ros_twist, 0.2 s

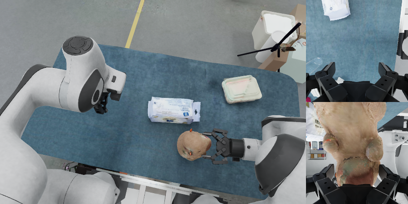R 263 -166 168, -7 98 -17, -100 -7 0, 85. L 332 241 312, -1 -1 -100, -100 2 1, 85. Camera 86 17 1009, 36 7 -93, 20 -98 0

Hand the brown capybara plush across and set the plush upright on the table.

right_twist: {linear: {x: -0.002, y: -0.002, z: 0.001}, angular: {x: 0.00, y: 0.01, z: -0.02}}
right_gripper: {position: 0.045}
left_twist: {linear: {x: 0.000, y: 0.000, z: 0.000}, angular: {x: 0.00, y: 0.00, z: 0.00}}
left_gripper: {position: 0.085}
